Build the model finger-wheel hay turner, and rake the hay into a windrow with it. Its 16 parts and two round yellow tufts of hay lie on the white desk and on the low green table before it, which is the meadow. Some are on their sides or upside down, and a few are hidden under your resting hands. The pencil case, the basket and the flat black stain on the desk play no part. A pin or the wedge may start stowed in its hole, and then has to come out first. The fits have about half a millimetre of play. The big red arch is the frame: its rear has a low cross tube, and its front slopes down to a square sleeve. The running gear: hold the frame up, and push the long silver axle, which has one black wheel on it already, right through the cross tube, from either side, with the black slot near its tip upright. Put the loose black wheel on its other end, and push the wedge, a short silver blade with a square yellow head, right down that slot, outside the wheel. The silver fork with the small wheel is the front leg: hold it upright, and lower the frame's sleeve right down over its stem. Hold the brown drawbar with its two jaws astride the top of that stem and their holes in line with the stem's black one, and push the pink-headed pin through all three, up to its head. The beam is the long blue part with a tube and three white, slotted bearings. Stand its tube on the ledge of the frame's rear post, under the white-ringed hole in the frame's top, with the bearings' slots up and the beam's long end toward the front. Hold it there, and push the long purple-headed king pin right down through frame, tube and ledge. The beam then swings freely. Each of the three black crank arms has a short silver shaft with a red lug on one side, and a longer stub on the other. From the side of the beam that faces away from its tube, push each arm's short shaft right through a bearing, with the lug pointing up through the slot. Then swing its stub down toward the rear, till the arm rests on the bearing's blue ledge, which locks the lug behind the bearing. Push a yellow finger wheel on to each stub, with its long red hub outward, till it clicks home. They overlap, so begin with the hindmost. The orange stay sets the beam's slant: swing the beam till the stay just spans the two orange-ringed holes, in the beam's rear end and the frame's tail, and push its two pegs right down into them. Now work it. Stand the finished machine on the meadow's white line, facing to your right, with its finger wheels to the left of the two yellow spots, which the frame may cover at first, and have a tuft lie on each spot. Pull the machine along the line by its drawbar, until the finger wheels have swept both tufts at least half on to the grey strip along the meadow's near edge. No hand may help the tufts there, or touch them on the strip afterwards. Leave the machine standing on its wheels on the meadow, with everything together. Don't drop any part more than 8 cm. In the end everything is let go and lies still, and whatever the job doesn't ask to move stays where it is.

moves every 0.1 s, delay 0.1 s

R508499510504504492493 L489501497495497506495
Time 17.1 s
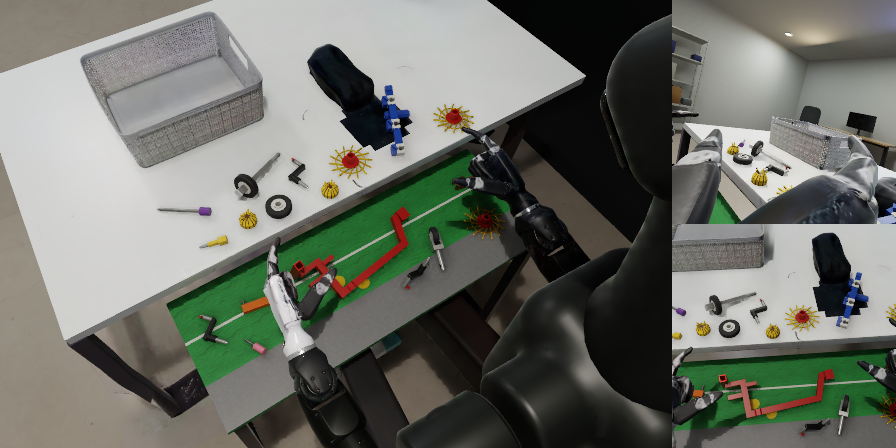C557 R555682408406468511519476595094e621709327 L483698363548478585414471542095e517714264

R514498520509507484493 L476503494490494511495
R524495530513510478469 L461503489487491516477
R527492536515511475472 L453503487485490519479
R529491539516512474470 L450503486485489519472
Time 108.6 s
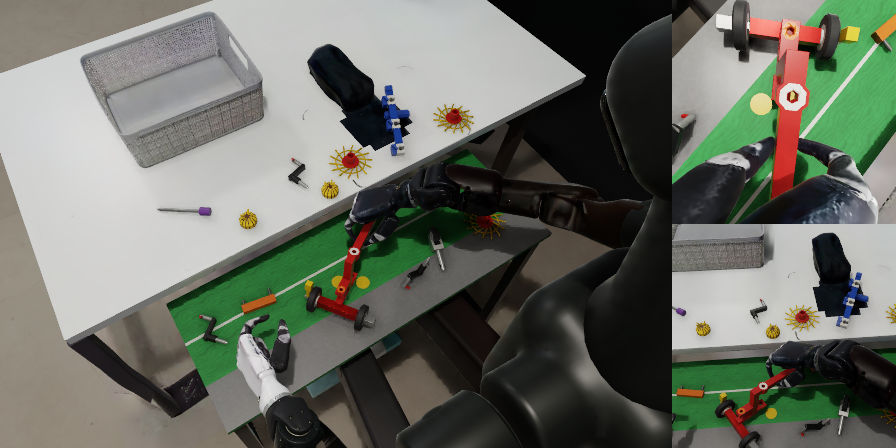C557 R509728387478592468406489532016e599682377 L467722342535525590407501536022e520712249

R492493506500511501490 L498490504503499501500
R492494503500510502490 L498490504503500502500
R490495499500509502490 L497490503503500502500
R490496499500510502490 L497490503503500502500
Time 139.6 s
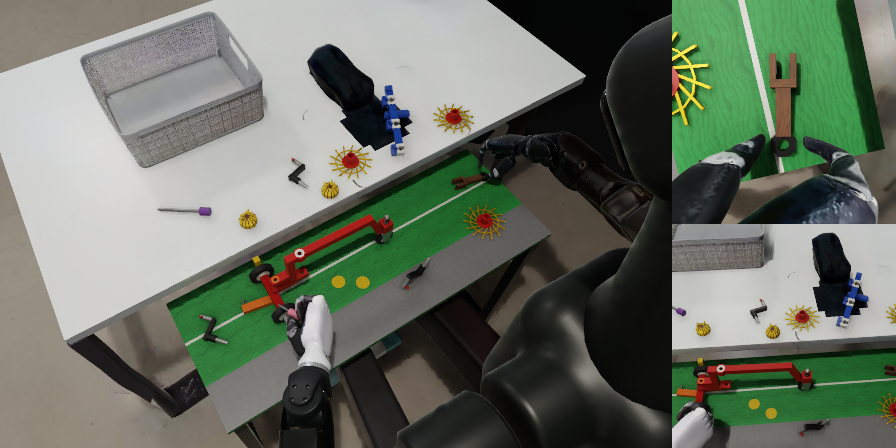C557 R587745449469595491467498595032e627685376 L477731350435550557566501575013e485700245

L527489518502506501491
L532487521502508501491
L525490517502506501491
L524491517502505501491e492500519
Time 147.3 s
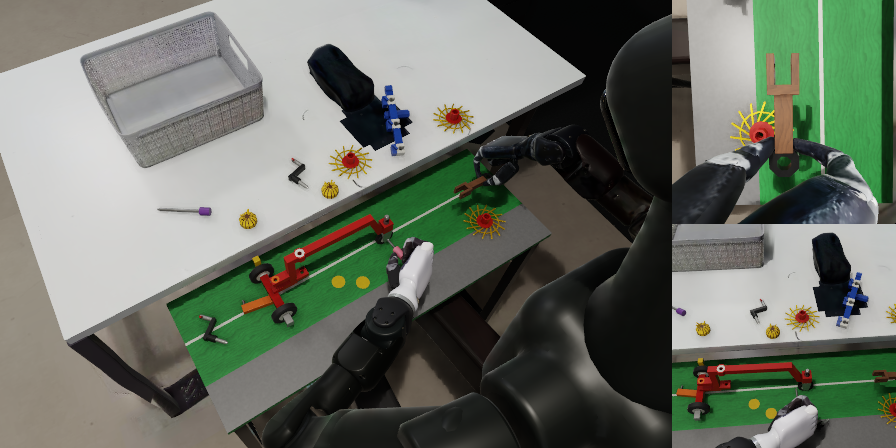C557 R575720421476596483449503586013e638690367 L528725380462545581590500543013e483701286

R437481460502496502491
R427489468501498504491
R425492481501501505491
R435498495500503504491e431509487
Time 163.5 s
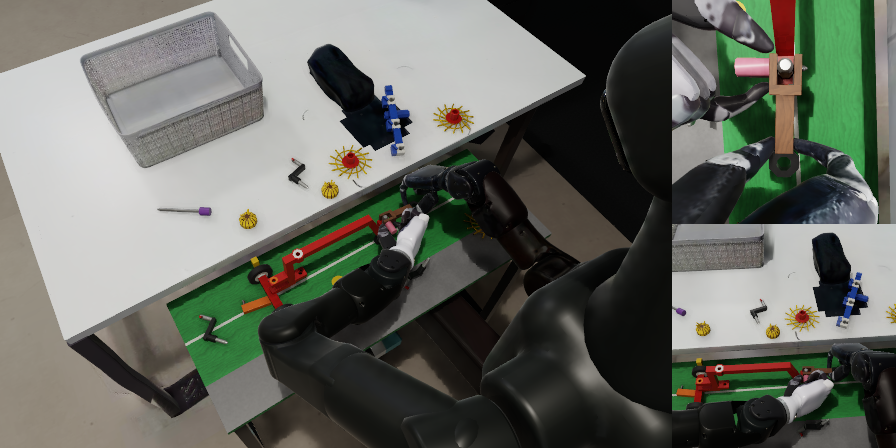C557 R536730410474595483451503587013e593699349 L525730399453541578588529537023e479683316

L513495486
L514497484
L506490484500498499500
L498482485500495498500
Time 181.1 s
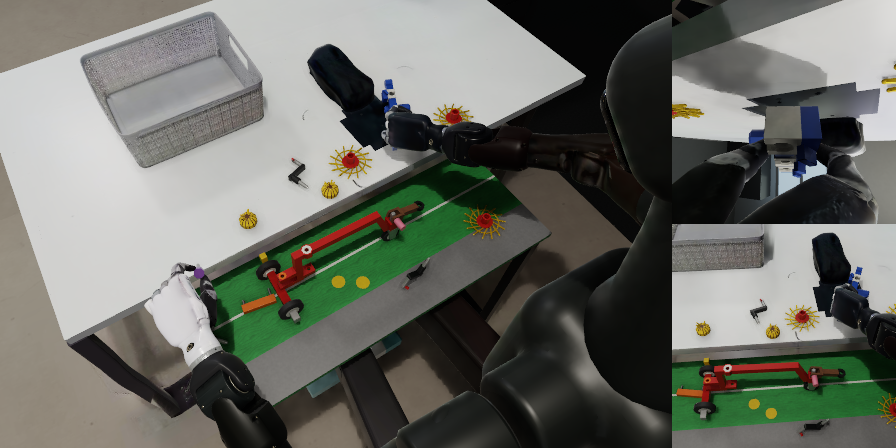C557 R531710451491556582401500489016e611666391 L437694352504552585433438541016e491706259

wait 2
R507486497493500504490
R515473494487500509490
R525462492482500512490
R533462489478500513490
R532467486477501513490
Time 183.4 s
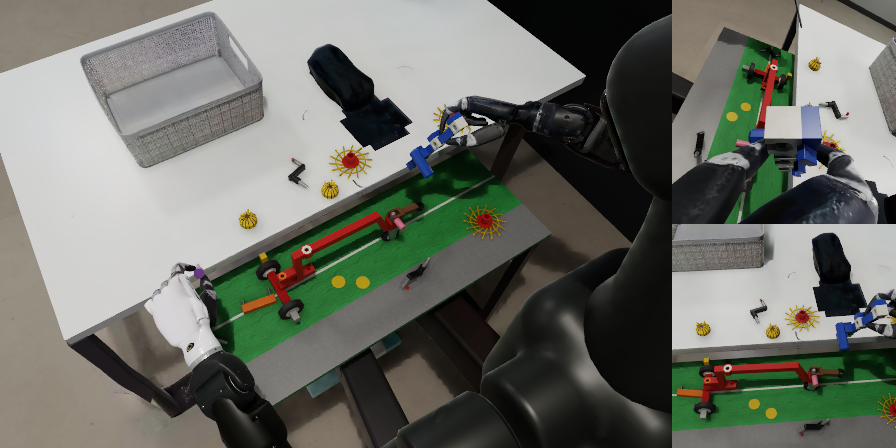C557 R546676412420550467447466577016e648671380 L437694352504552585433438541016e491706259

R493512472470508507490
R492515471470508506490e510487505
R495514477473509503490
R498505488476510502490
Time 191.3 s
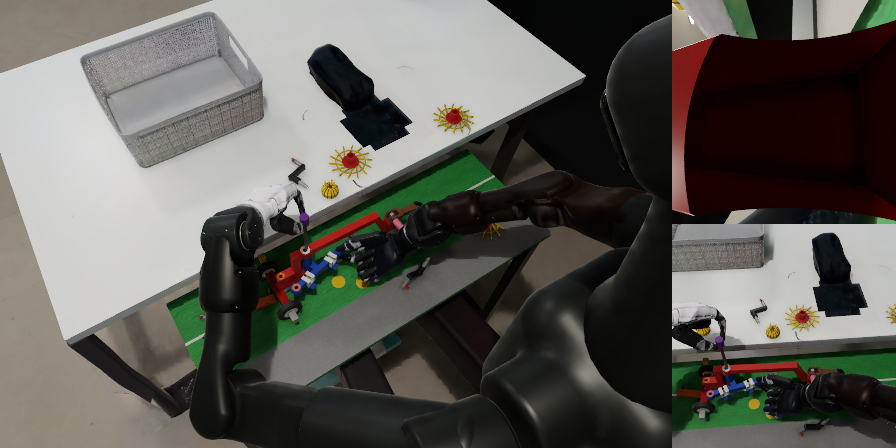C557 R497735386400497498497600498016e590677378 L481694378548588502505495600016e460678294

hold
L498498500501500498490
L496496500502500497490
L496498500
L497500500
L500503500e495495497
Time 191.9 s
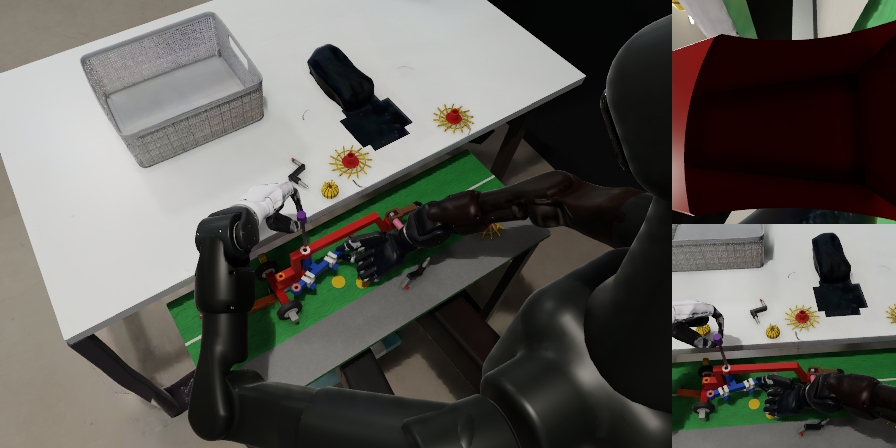C557 R497735386400497498497600498016e590677378 L480693379550587504504493600016e460678294

L500505500e495495496
L499509498
L500508499
L501506499
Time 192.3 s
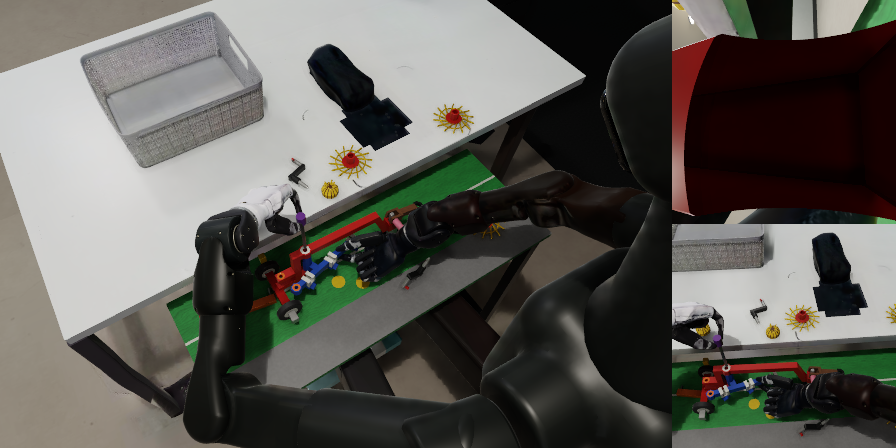C557 R497735386400497498497600498016e590677378 L480694379550586504504493600016e459677292

L501506499
L500507499
L500506499
L500505499
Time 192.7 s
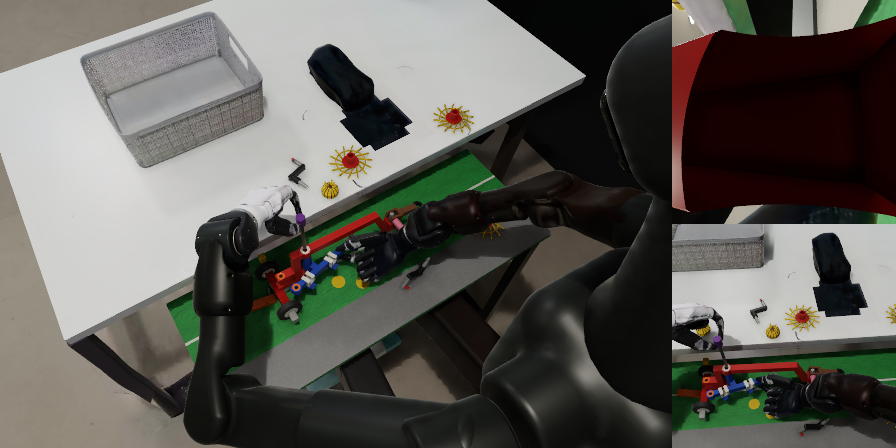C557 R497735386400497498497600498016e590677378 L480695379550586505504492600016e459677292

L500505499
L500505499
L500504499
L500504499
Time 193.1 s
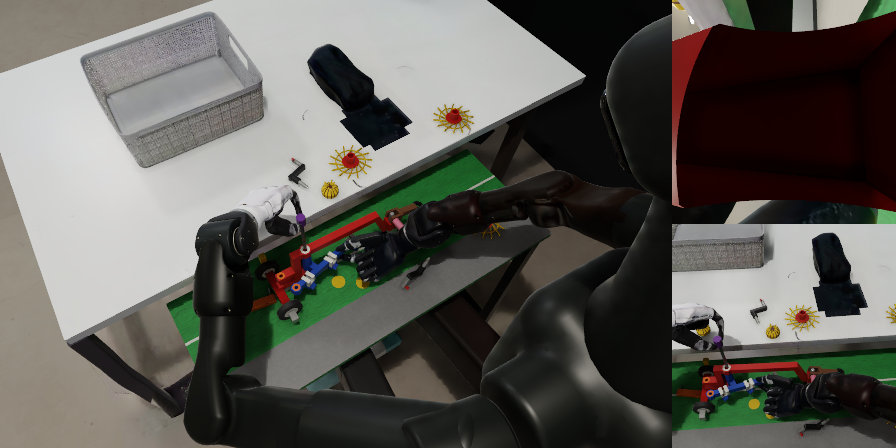C557 R497735386400497498497600498016e590677378 L480695379550586505504492600016e459677292

L500504499
L500504499
L500504499
L500503499
L499503499
L499503499
L499503499
L499503499
L500499499
L500495500
L501492500
L502485501
L502486501
L502489502
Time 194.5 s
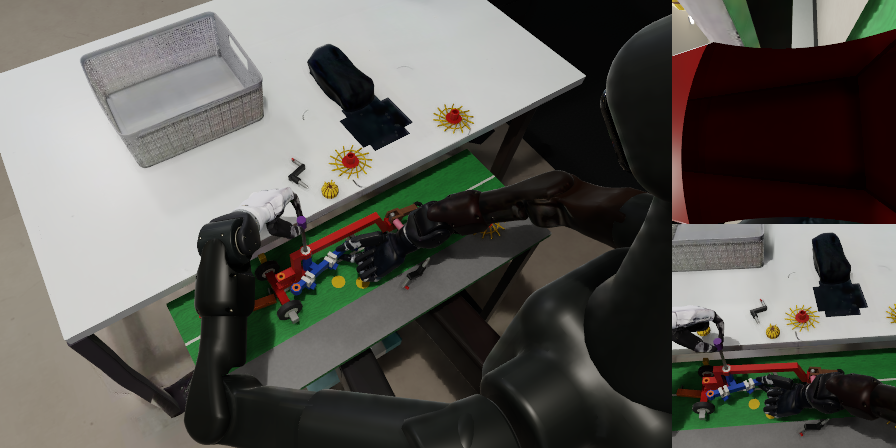C557 R497735386400497498497600498016e590677378 L480696378550587503504495600016e459677292

L502491501
L502491501
L501491501
L501491501
L501493501
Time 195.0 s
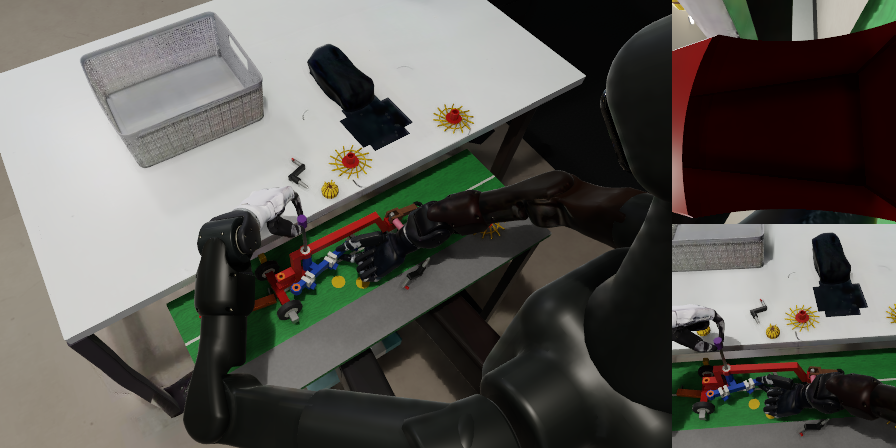C557 R497735386400497498497600498016e590677378 L481695378550587503504494600016e459677292

L501495501
L500497501
hold
hold
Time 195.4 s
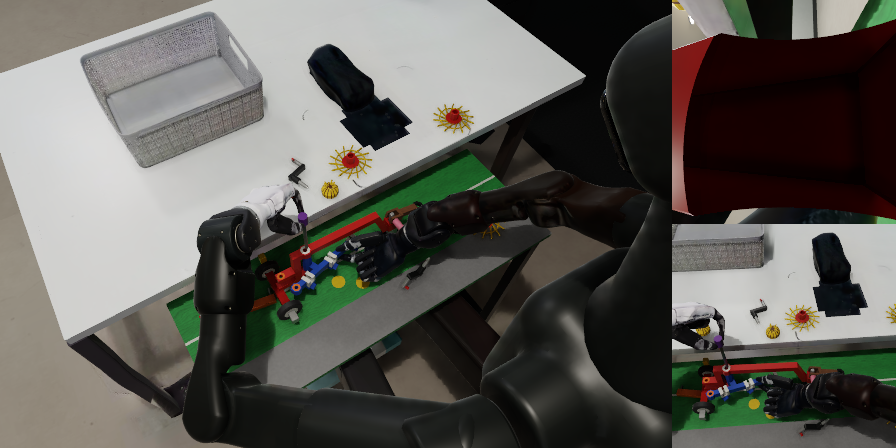C557 R497735386400497498497600498016e590677378 L481694379550587503505493600016e459676292

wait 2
L500499498
L501498496500500501490
L501500497
L500502499
L500504500
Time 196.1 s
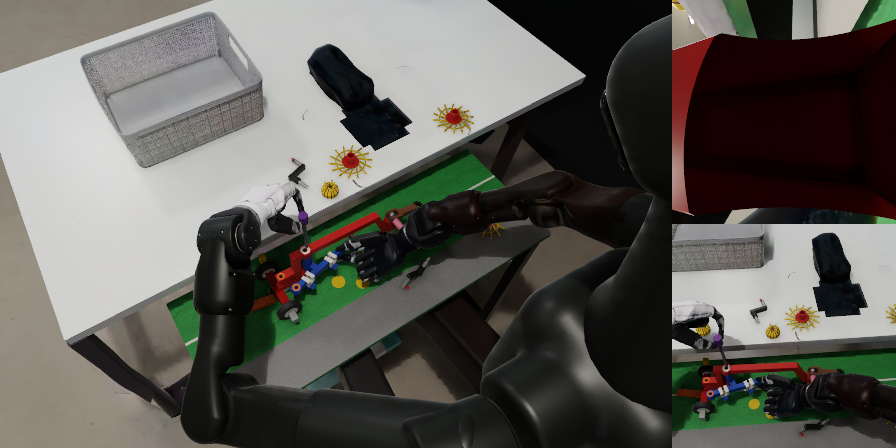C557 R497735386400497498497600498016e590677378 L481692378549587504505493600016e458676292

L500506500
L500509500
L500511500
L501508500
L502507500
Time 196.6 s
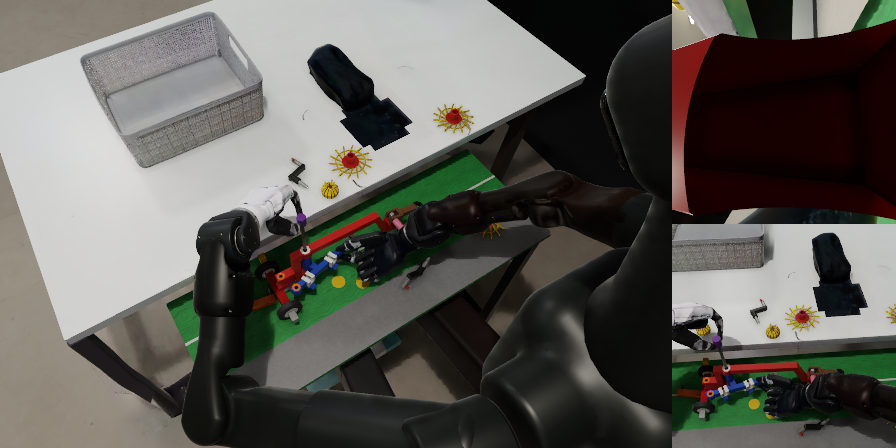C557 R497735386400497498497600498016e590677378 L480694378549587504504493600016e459677292

L501508500
L501507500
L501505500
L501503500
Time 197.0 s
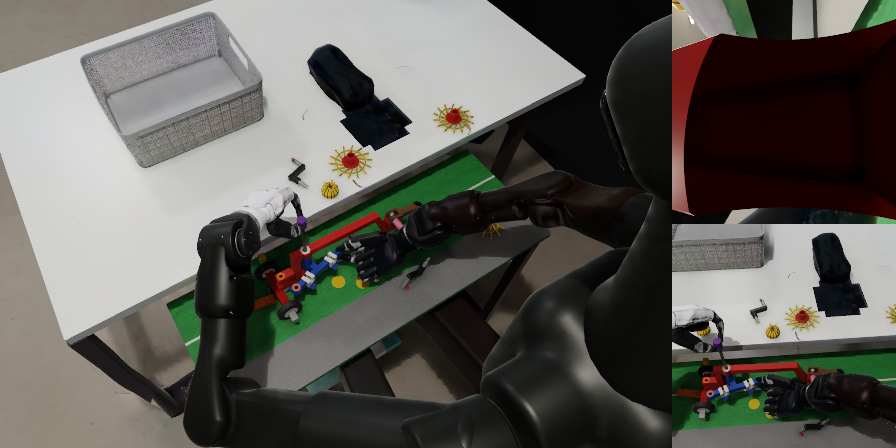C557 R497735386400497498497600498016e590677378 L480696378549587504504493600016e459677291

L501503500
L501502500
hold
hold
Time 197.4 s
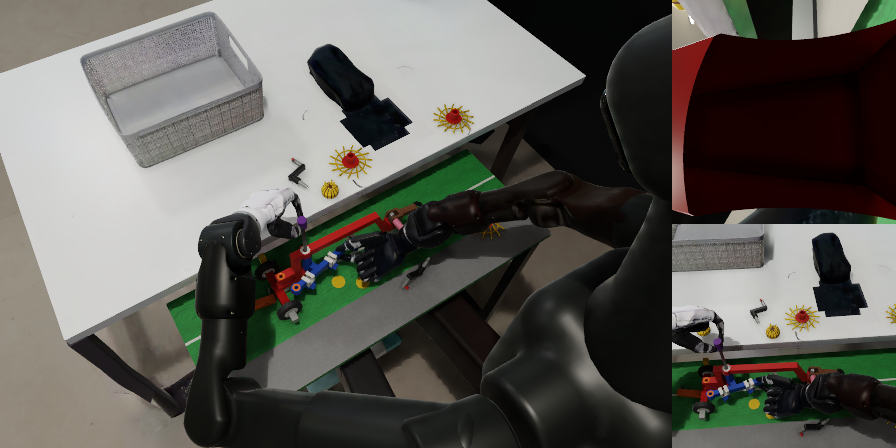C557 R497735386400497498497600498016e590677378 L481696378549587504504493600016e459678291

hold
L500502501500500499490
L499504501500500498490
L499505501
L500505500
L500502500
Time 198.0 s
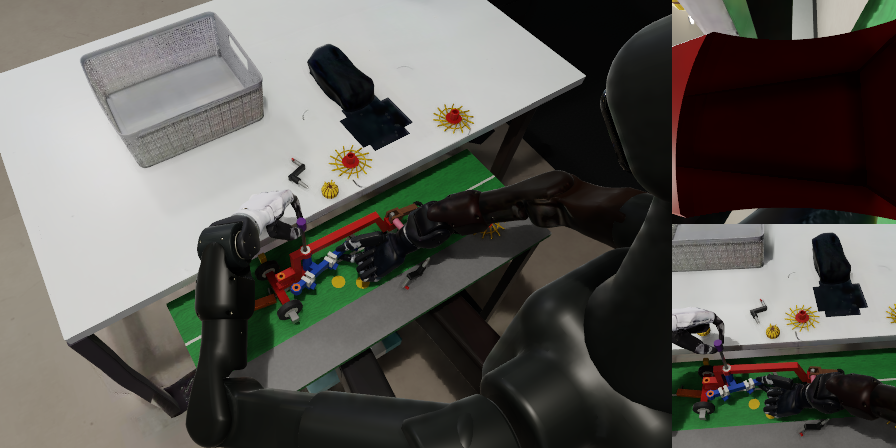C557 R497735386400497498497600498016e590677378 L480698378550586504504493600016e460678291

hold
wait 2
L501502501
L503504501500500501490
L502506500
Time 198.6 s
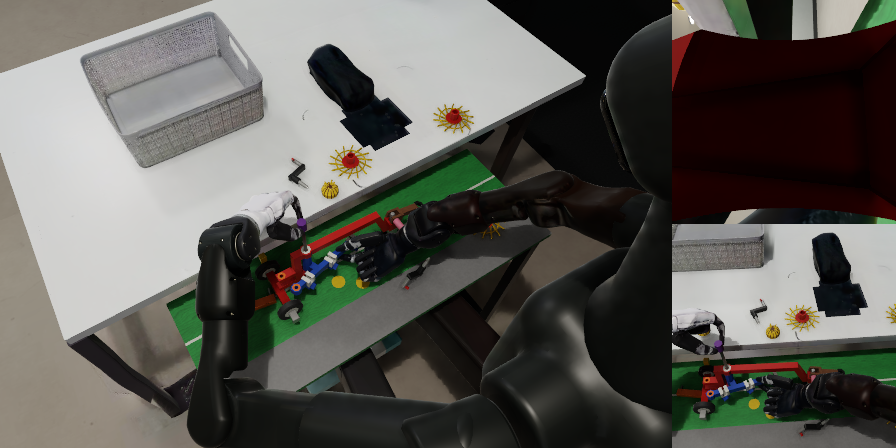C557 R497735386400497498497600498016e590677378 L480699378550586504504493600016e460679291

L499507499
L499507499
L500507500
L501504501
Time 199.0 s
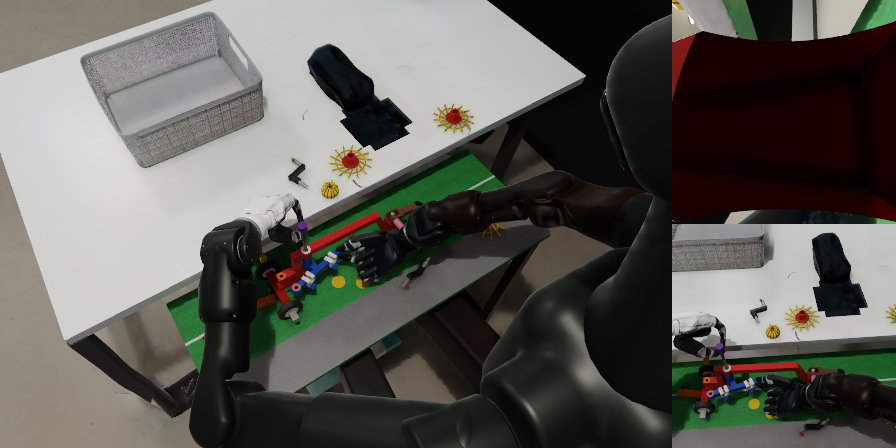C557 R497735386400497498497600498016e590677378 L480702378550587504504493600016e461680291

L501502501
hold
hold
L501502500
L502505500501500501490
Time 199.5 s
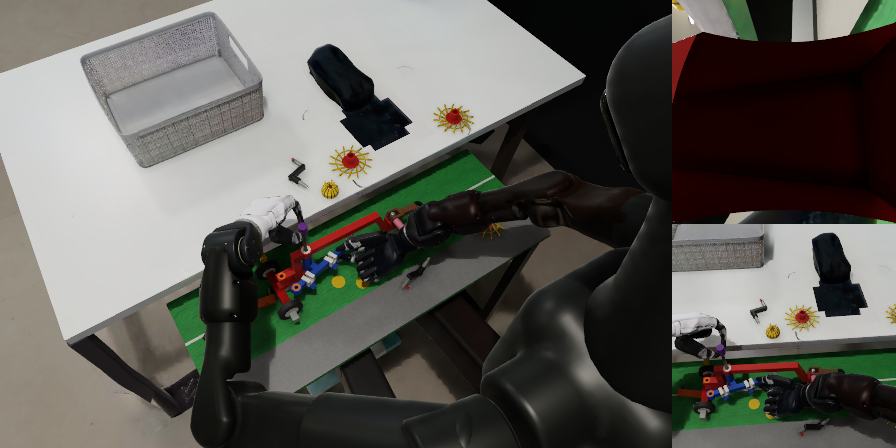C557 R497735386400497498497600498016e590677378 L481702378550587504504493600016e461680291

L501507500
L500508500
L500504500
hold
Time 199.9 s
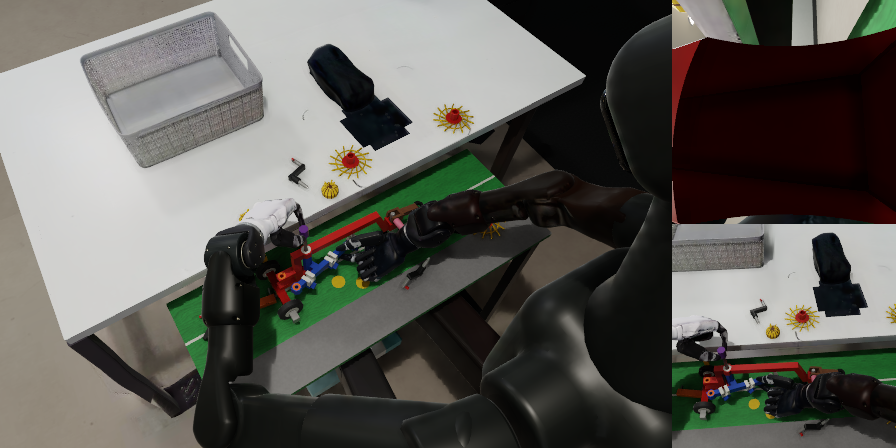C557 R497735386400497498497600498016e590677378 L481705378549587505504492600016e462681290

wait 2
L500503501
L501506501
L501508500
L499508499
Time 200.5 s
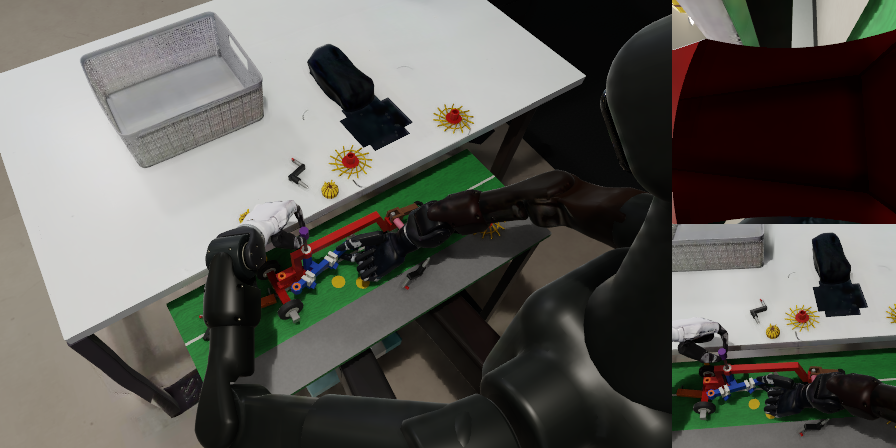C557 R497735386400497498497600498016e590677378 L481706379549587505504492600016e462682290

L500508500
L500510501
R498498499 L500511500
R499499499 L500513498
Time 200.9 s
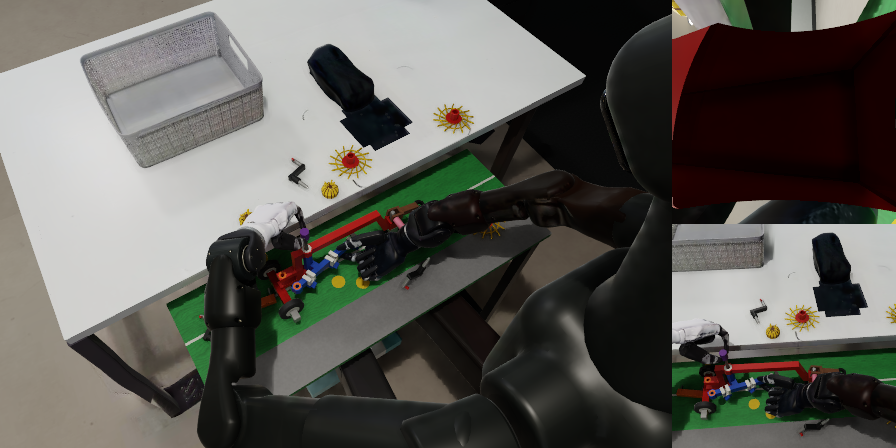C557 R497735386400498498498600499016e590677378 L481708379549587506505491599016e463683290

R499499498 L499514498
R499499498 L498515499
R499499499 L499513498
L500508499
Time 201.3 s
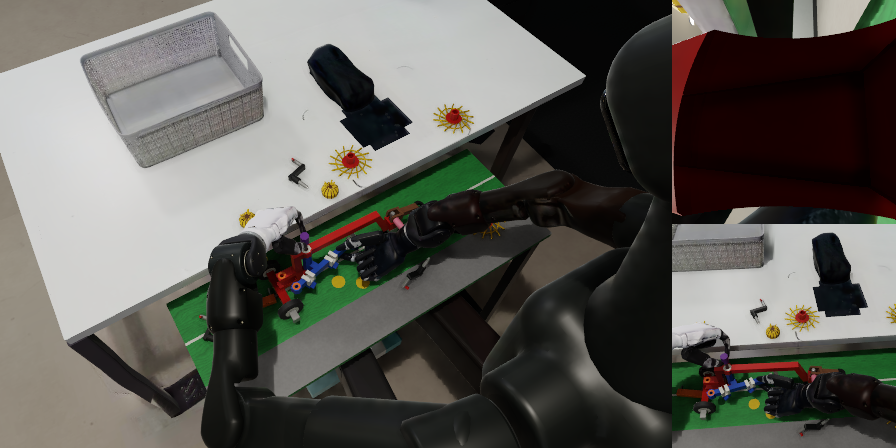C557 R497735386400497498497600498016e590677378 L481713379549587504504493600016e464684290

L501506500
L502505500
L501505500
L500506500
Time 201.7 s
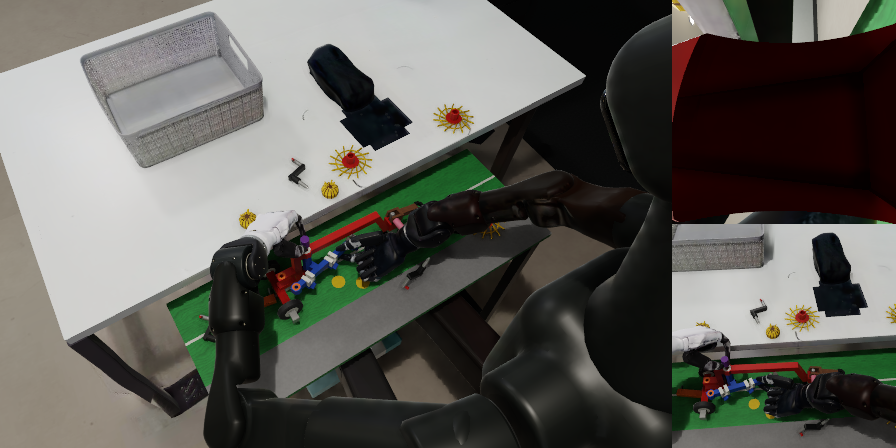C557 R497735386400497498497600498016e590677378 L481714379549587505504492600016e464685290

L500506500
L500503499e497497498
Le496496498
hold
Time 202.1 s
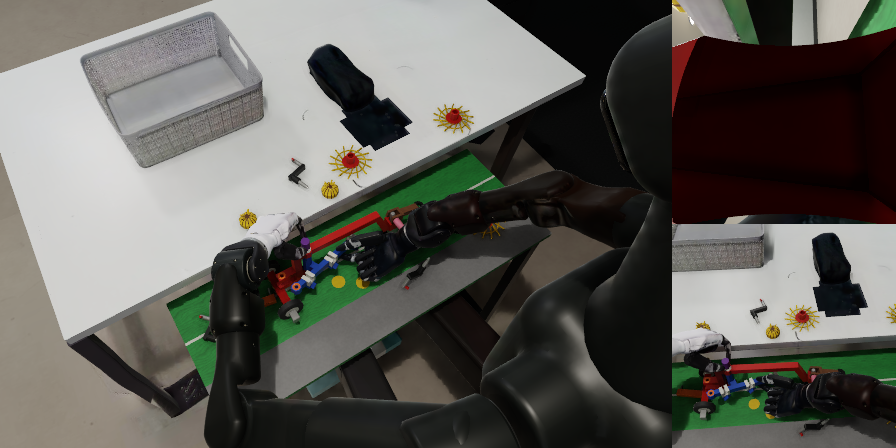C557 R497735386400497498497600498016e590677378 L481716379549587505504492600016e464685289

hold
hold
R500500500500500500519
R500500500500500499519
R500500500500500499511
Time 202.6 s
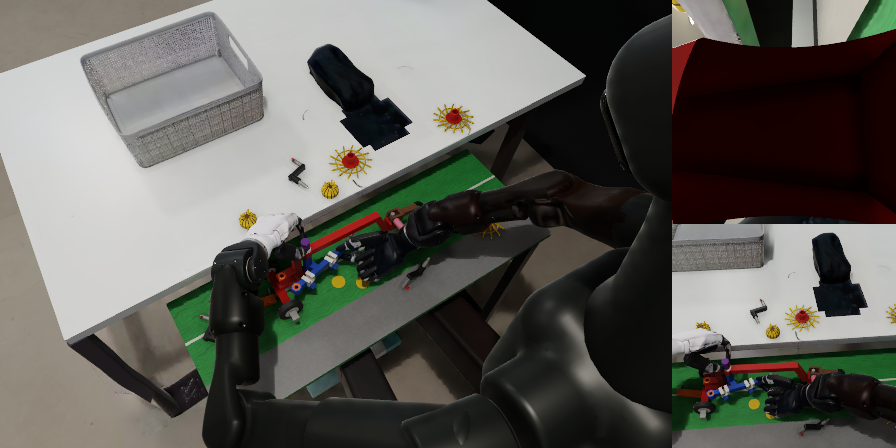C557 R497735386400497498497600498019e590677378 L481716379549587505504492600016e464684289

R500501499501500500505
hold
R501502499
hold
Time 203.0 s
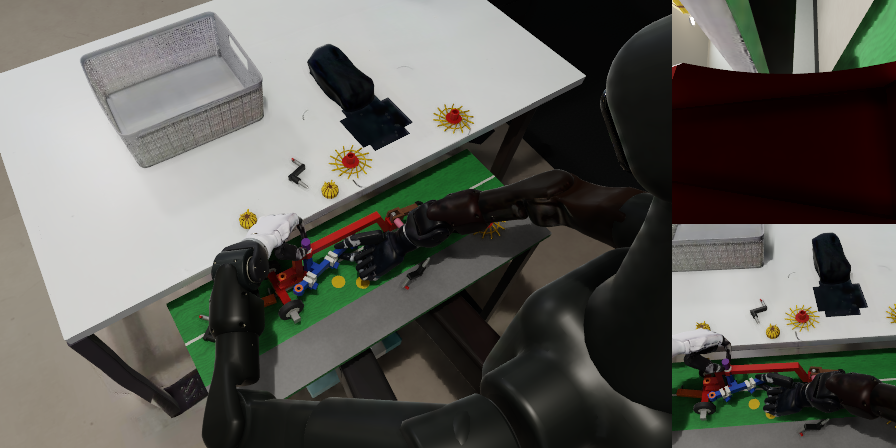C557 R496734386400497498497600499024e590677378 L481716378549587505504492600016e464684289

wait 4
L500502501
L500504501502500501490
L500505500
L498505501
L498503501
L498502501
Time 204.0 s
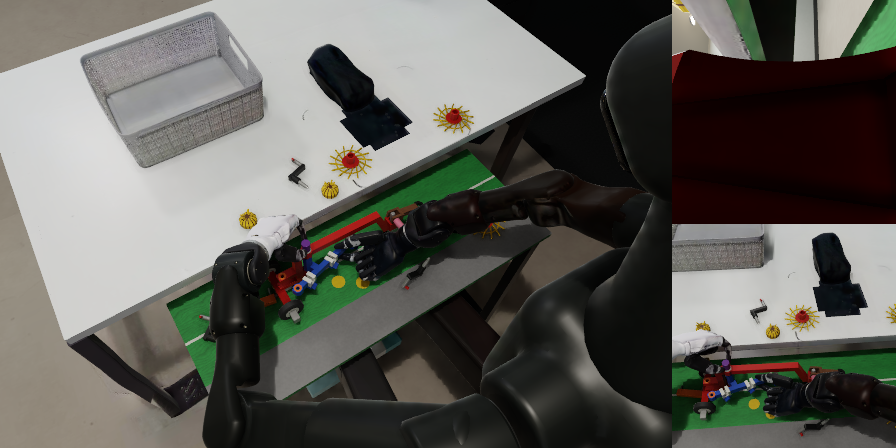C557 R496734386400497498497600499025e590677378 L481717378549587505505491600016e464685289

hold
hold
L498500501
L498500501
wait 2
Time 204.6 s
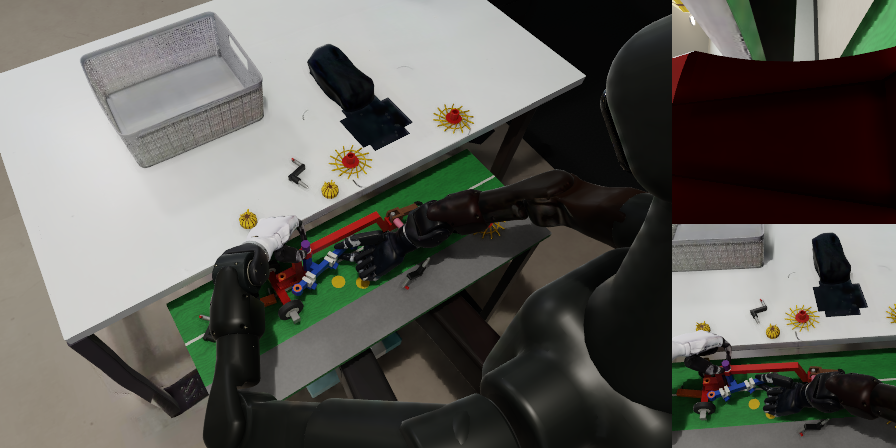C557 R496734386400497498497600499025e590677378 L481718378548587506505491599016e464685289

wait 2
L500499501500500500520
L500499501500500500520
L500500501500500500511
hold
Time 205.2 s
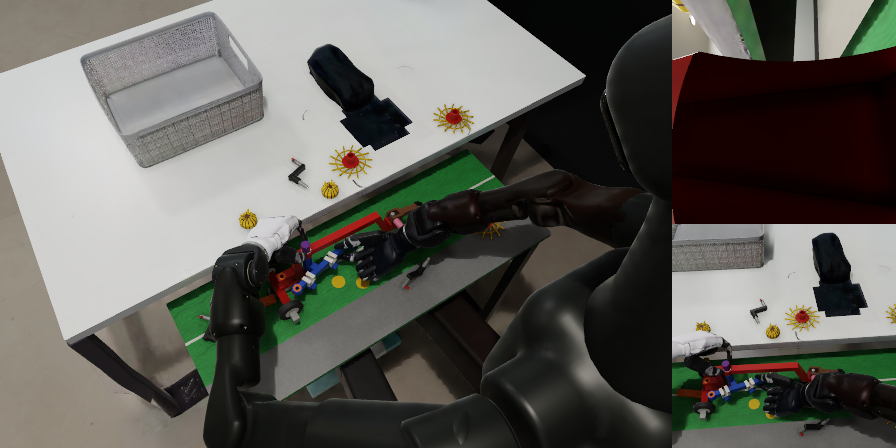C557 R496734386400497498497600499025e590677378 L481718378548587506504491600025e464685289

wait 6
R502500500500500500509
R503500500500500500509
R510500500500500499507
R518501501
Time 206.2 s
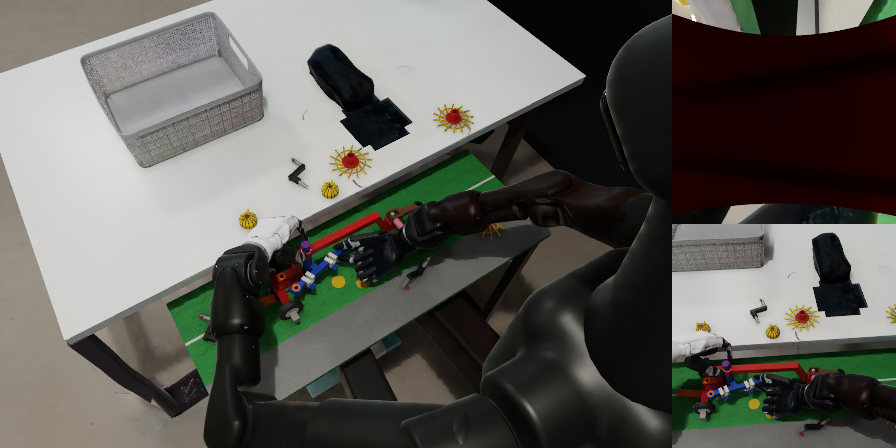C557 R496734385400496498496600498030e591677378 L481718378548587506504491600025e464685289

R521502503
R521503506e515494510
R517503505e511492510
R509499506
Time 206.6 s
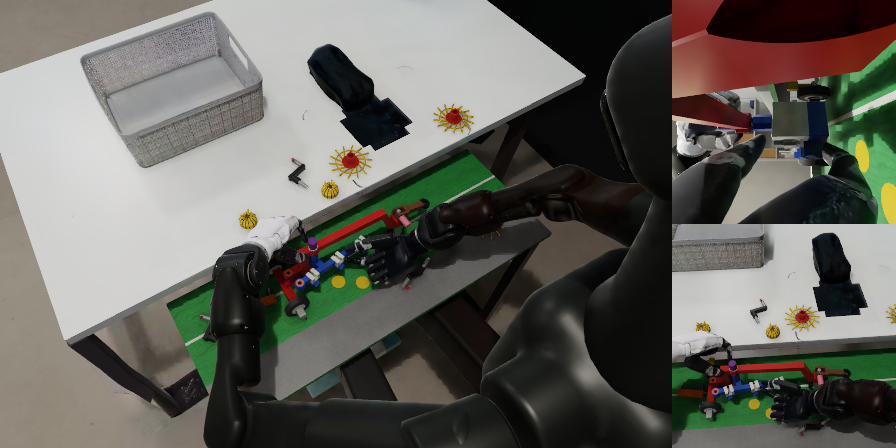C557 R503735384400498497498600498031e596677381 L481718378548587506504491600025e464685289

R505496506
R507498503
R508499502
R510501503
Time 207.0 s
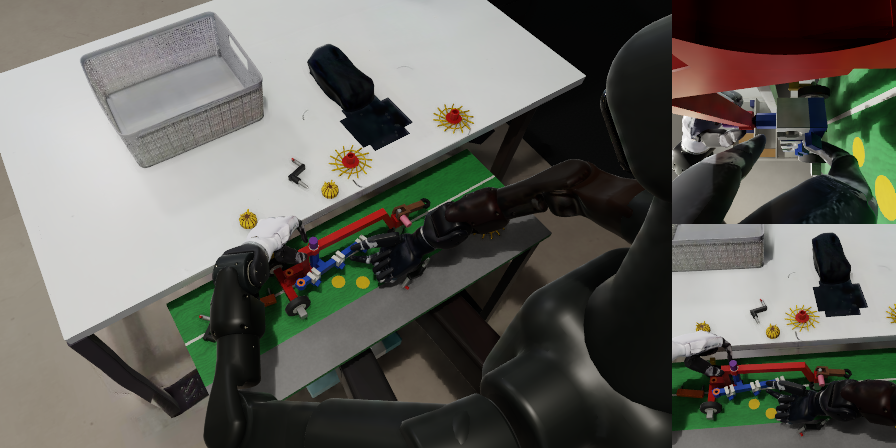C557 R506734385400497497497600499031e599675383 L481718378548587506504491600025e464685289

R510501502
R508502502e503495505
R505502502e500495504
R500498502
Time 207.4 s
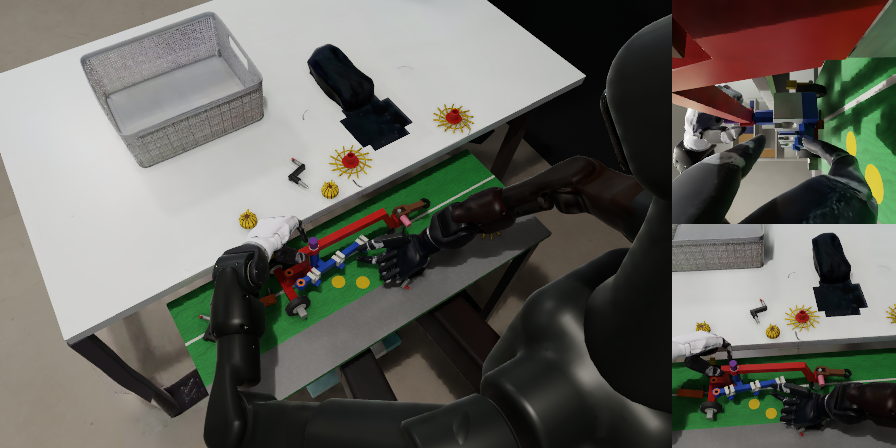C557 R509736385400498497498600498031e601675384 L481718378548587506504491600025e464685289

R498496503
R499498501
hold
hold
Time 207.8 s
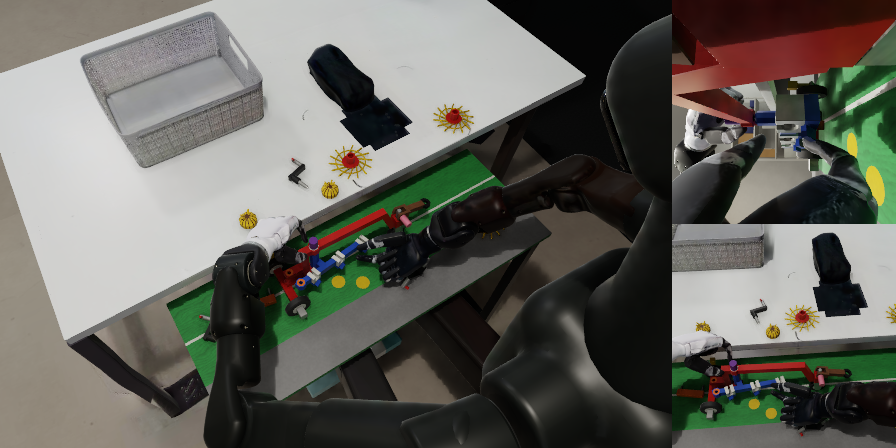C557 R508735385400497498497600499031e601673385 L481718378548587506504491600025e464685289

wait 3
R507490494505494498500
R514480489511489496500
R519473492518484495500
R521471497521482494500
R520474501522482494500
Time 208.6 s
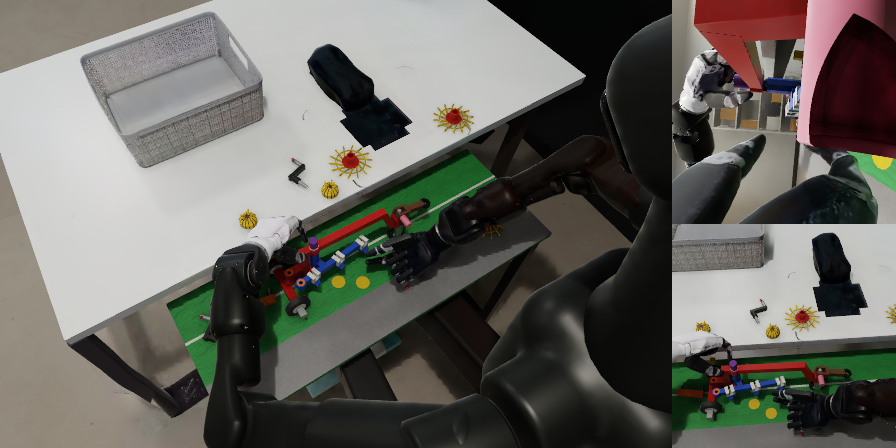C557 R514729379402506480503599515031e604666390 L481718378548587506504491600025e464685289

R518475502523482494500
R517480502522481494505
R515481501522481494505 Le496495499
R514484503522481493505 L494489499e491489498
